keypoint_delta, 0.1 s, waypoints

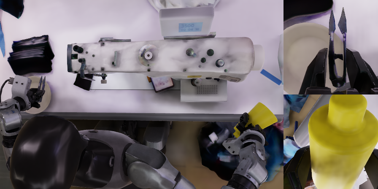R 238 785 -91, 26 87 41, -64 -17 75, 61. L -509 797 10, 11 91 39, 97 -1 -24, 23. Camera 863, -15 99 0, 99 15 0

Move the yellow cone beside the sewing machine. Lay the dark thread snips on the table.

R483489482440503536507503480 L529505506481500503526501492
